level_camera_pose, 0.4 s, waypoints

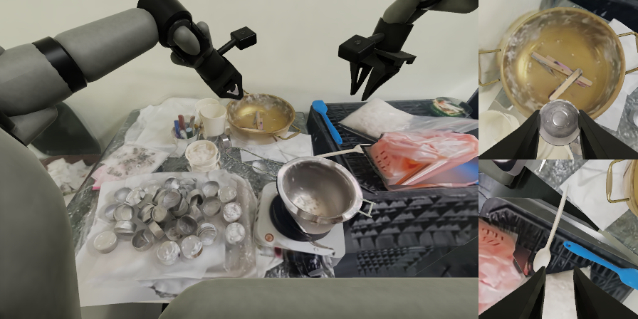R 258 259 452, -15 99 -9, -54 0 84, 25. L -9 299 526, 49 79 37, 50 9 -86, 34. Base. Camera 450, 0 72 70, 100 0 0
R564565363485599491446500584025 L498575382549579537550509414034 B500500500

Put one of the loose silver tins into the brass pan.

R564565363485599491446500584026 L518585394546575547566507425032
